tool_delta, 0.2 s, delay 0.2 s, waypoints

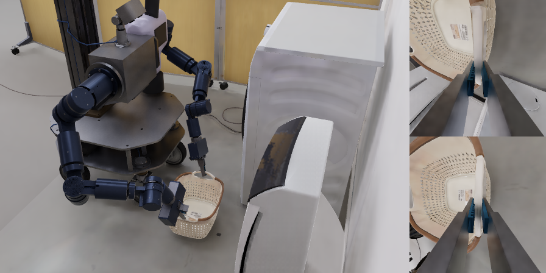R -89 1230 1214, 31 89 34, -25 42 -87, 9. L -4 1227 1486, 21 85 -48, 26 42 87, 9. Camera 1426, 0 56 83, 100 0 0

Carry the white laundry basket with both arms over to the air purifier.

R498521494500500500491 L511481509500500500491
